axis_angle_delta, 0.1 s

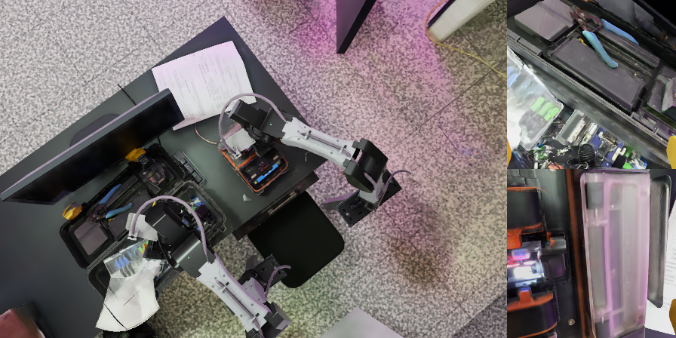R 383 -32 116, 24 18 -95, 97 1 25, 94. L 305 335 259, 47 43 -77, 67 -74 -1, 93. Camera 168 108 1429, 9 -7 -99, -59 -81 0

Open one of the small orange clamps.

right position: 0.7 -0.1 0.5; rotation: -0.90 -0.37 -0.23 0.8
left position: 0.0 0.0 0.0; rotation: 0.11 -0.97 -0.20 0.1; gripper: 9.4
